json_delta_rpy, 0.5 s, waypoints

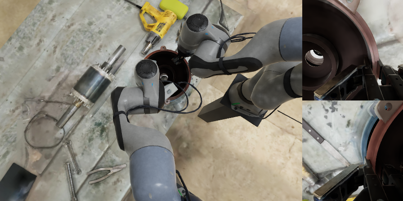R 360 -272 123, 0 1 -100, 24 97 1, 14. L 405 -46 125, -1 2 -100, 24 97 1, 14. Camera 279 108 1130, 9 -13 -99, -82 -57 0

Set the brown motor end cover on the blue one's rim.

{"right": {"position": {"x": -6.2, "y": -3.0, "z": -2.4}, "rotation": {"roll": -0.6, "pitch": 0.4, "yaw": 1.2}, "grip": 0.00}, "left": {"position": {"x": 0.6, "y": -5.6, "z": -3.9}, "rotation": {"roll": -0.7, "pitch": 0.0, "yaw": 0.9}, "grip": 0.00}}
